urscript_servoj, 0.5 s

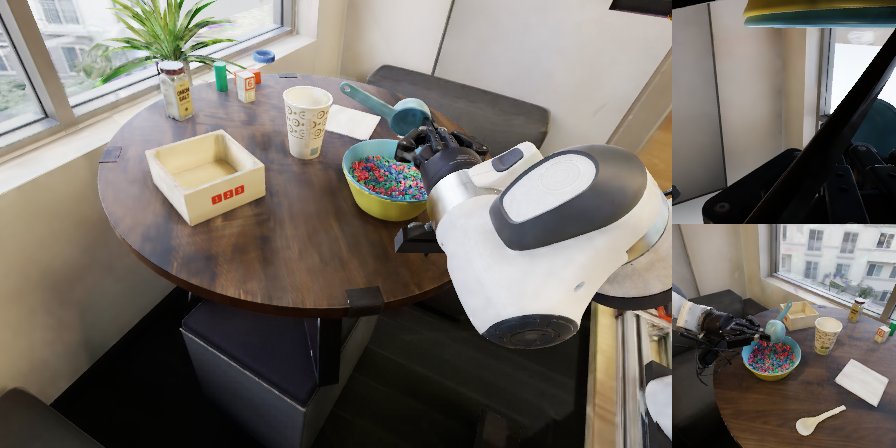R joints 3 3 27 -140 -96 91 143, 543 0 146, 57 -82 0, 82 57 0, 4. Camera 424 510 392, 32 -66 -67, -85 -52 10
servoj([0.0455, 0.0586, 0.4634, -2.4437, -1.6768, 1.5913, 2.4904])
rq_move(243)

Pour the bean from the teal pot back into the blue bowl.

servoj([0.0422, 0.0714, 0.4639, -2.4348, -1.6813, 1.5896, 2.4903])
rq_move(255)
